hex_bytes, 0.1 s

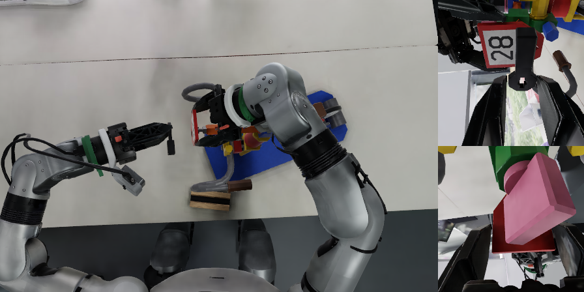R -41 607 123, -67 72 -15, 11 -10 -99, 52. L -100 618 118, 91 25 34, -23 97 -11, 22. Camera 862, -1 99 15, 100 1 0

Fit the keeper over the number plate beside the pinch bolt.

800800800800800800DFC800800800800800800FFF
